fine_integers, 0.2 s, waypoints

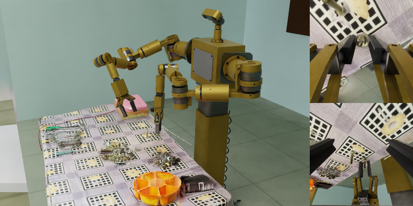R 432 -139 102, -28 34 -90, -77 -63 0, 89. L 303 -9 36, 2 -3 -100, -58 -81 1, 24. Camera 932 1680 867, -32 -88 -34, -94 34 0
43157,-13939,10160,-26065,12357,6009,8942,30256,-898,3593,29719,-9576,489,2441

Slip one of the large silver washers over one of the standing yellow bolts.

43158,-13969,10133,-26066,12362,6007,9099,30235,-893,2865,29752,-9505,522,0
